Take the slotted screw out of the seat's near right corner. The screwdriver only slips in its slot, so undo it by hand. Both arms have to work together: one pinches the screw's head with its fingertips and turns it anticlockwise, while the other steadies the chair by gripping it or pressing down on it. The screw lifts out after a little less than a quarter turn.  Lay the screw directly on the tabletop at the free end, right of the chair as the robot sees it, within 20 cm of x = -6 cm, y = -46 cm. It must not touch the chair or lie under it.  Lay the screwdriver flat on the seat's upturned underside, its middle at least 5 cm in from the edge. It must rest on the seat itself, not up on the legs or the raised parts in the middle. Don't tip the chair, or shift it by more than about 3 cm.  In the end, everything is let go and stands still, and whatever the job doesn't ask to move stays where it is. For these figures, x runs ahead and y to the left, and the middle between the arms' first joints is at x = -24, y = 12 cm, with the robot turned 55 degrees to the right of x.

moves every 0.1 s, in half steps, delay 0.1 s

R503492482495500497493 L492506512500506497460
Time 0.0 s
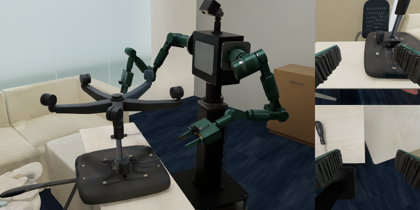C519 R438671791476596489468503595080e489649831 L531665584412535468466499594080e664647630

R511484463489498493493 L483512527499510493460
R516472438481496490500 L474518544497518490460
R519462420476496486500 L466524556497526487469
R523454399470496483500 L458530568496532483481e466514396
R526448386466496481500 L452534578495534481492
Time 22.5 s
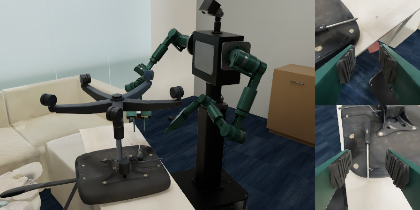C519 R475686667505570429400500493050e484634789 L514690669437575521531500595035e587653592

R498494520
R499500506
hold
hold
hold
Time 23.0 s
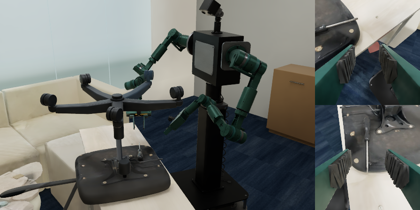C519 R474685671504570429400499493050e482635794 L514690669437575521531500595035e587653592

hold
hold
hold
hold
hold
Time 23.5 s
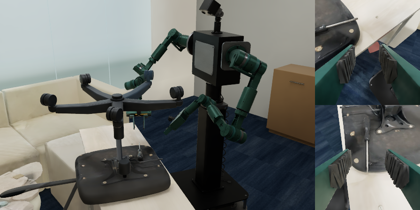C519 R474685671504571429400499493050e482635794 L514690669437575521531500595035e587653592

hold
hold
hold
hold
hold
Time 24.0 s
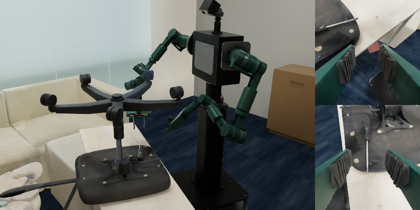C519 R474685671505571429400499493050e482635794 L514690669437575521531500595035e587653592

done
